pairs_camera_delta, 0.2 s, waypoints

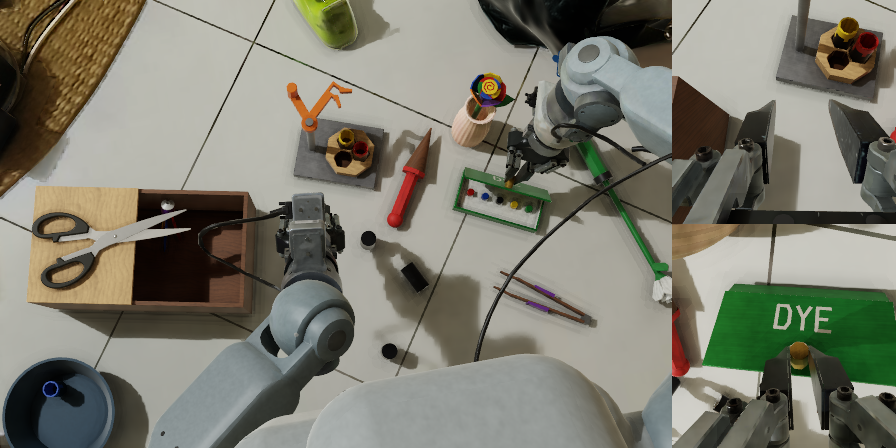R 268 -69 1385, -20 39 90, 96 24 11, 13. L -38 -26 1305, -4 -47 88, 100 -7 1, 34. Camera 1435, 0 -17 -99

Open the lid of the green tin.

R: position x=+9 y=-6 z=+1 rotation rx=-0.1 ry=+0.9 rz=-0.6 grip=-13 | L: position x=+41 y=-39 z=+37 rotation rx=+2.5 ry=-0.2 rz=+1.7 grip=+1
